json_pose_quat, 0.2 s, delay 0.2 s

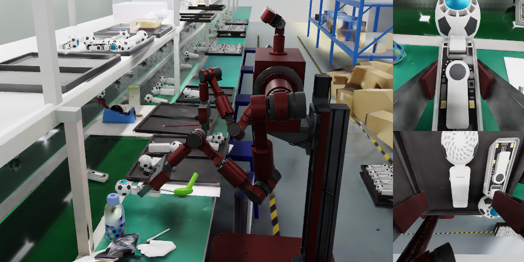R 329 -341 110, -5 0 -100, 1 -100 0, 92. L 493 286 84, 69 8 -72, 11 -99 -1, 43. Camera 73 1705 861, 14 -93 -34, -99 -15 0
{"right": {"position": [0.329, -0.341, 0.110], "rotation": [0.001, 1.000, 0.003, -0.025], "gripper": 0.092}, "left": {"position": [0.493, 0.286, 0.084], "rotation": [0.024, -0.927, -0.051, -0.372], "gripper": 0.043}}

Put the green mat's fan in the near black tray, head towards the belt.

{"right": {"rotation": [0.000, 1.000, 0.002, -0.025]}, "left": {"position": [0.493, 0.286, 0.099], "rotation": [0.022, -0.924, -0.051, -0.379], "gripper": 0.000}}
